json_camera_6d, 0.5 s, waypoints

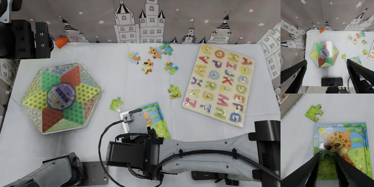R -14 134 657, -18 -15 97, 95 -27 14, 39. L -249 -106 432, -3 -13 99, 100 -4 2, 98. Camera 684, 1 -35 -94
{"right": {"position": [-0.014, 0.134, 0.657], "rotation": [-0.242, -0.951, -0.193, 0.953, -0.270, 0.136], "gripper": 0.039}, "left": {"position": [-0.249, -0.106, 0.432], "rotation": [-0.037, -0.991, -0.132, 0.999, -0.040, 0.025], "gripper": 0.098}}

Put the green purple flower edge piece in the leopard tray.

{"right": {"position": [-0.018, 0.134, 0.658], "rotation": [-0.242, -0.952, -0.187, 0.956, -0.267, 0.122], "gripper": 0.035}, "left": {"position": [-0.249, -0.106, 0.432], "rotation": [-0.037, -0.991, -0.132, 0.999, -0.041, 0.025], "gripper": 0.098}}
